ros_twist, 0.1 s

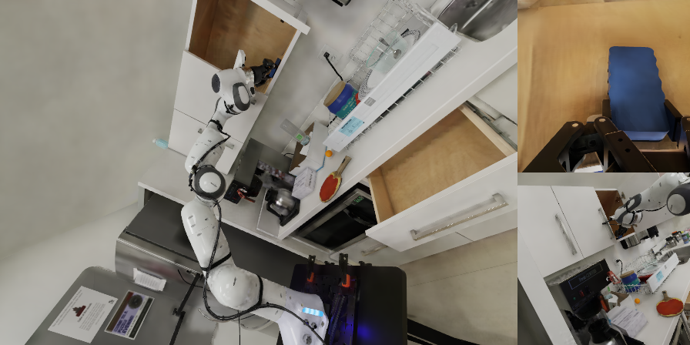R 918 -119 506, 84 8 -53, 10 -100 1, 50. Camera -12 -769 512, 50 85 -16, 31 -34 -89

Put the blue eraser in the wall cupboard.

twist: {linear: {x: 0.025, y: 0.001, z: -0.021}, angular: {x: 0.00, y: 0.00, z: 0.00}}
gripper: {position: 0.049}
